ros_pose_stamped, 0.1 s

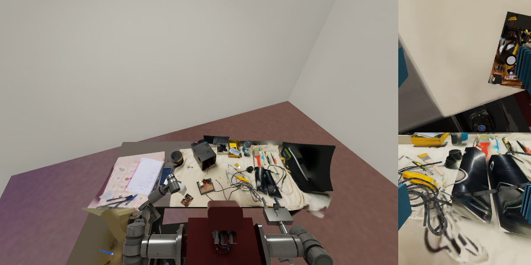R 292 -383 139, 94 2 -34, 2 -100 -1, 74. L 375 255 83, 12 -2 -99, -39 -92 -3, 74. Camera -92 69 1242, 68 2 -74, 0 -100 -2
right_pose: {position: {x: 0.2920, y: -0.3826, z: 0.1393}, orientation: {x: -0.818, y: -0.005, z: -0.576, w: 0.007}}
right_gripper: {position: 0.0740}
left_pose: {position: {x: 0.3745, y: 0.2548, z: 0.0828}, orientation: {x: -0.979, y: 0.198, z: -0.059, w: 0.001}}
left_gripper: {position: 0.0740}

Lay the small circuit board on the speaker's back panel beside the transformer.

right_pose: {position: {x: 0.2932, y: -0.3811, z: 0.1413}, orientation: {x: -0.817, y: -0.004, z: -0.577, w: 0.007}}
left_pose: {position: {x: 0.3517, y: 0.2069, z: 0.0606}, orientation: {x: -0.960, y: 0.272, z: -0.068, w: -0.013}}
